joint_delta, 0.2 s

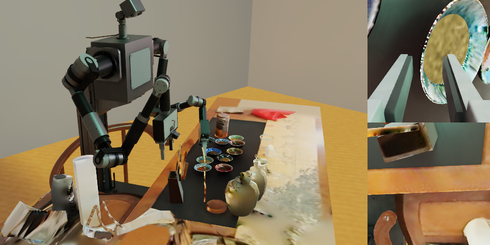R joints 137 -67 -91 -106 36 149 14, 400 -413 226, 2 2 -100, 2 -100 -2, 82. L joints -85 -104 128 -110 -9 78 -57, 431 10 35, 26 -63 -73, 28 -67 68, 18. Camera 958 -1737 876, -32 88 -34, 94 35 0

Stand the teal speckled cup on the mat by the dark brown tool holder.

L489523519503490486474482
